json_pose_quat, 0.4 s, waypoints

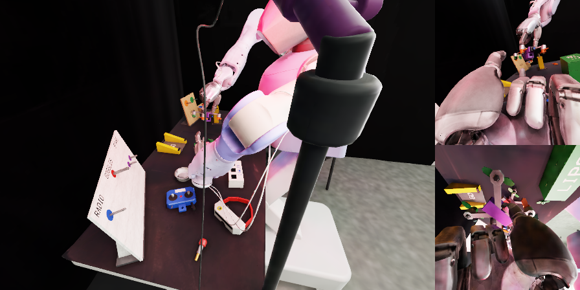R 432 -109 172, 29 9 -95, -69 -67 -28, 28, tips -51 -71 199, -48 -108 200, -28 -74 101, -8 -76 93, 11 -84 84. L 410 99 155, 12 -81 58, -23 -59 -78, 52, tips -53 65 197, -52 129 197, -28 79 96, -7 80 91, 13 87 82. Camera 236 816 597, 12 -82 -55, -99 -15 0
{"right": {"position": [0.432, -0.109, 0.172], "rotation": [0.102, -0.905, 0.396, -0.115], "gripper": 0.028, "thumb": [-0.051, -0.071, 0.199], "index": [-0.048, -0.108, 0.200], "middle": [-0.028, -0.074, 0.101], "ring": [-0.008, -0.076, 0.093], "little": [0.011, -0.084, 0.084]}, "left": {"position": [0.410, 0.099, 0.155], "rotation": [0.074, 0.108, -0.447, 0.885], "gripper": 0.052, "thumb": [-0.053, 0.065, 0.197], "index": [-0.052, 0.129, 0.197], "middle": [-0.028, 0.079, 0.096], "ring": [-0.007, 0.080, 0.091], "little": [0.013, 0.087, 0.082]}}

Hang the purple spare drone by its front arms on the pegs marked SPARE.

{"right": {"position": [0.412, -0.012, 0.214], "rotation": [0.269, -0.918, 0.279, -0.080], "gripper": 0.020, "thumb": [-0.051, -0.070, 0.199]}, "left": {"gripper": 0.051}}
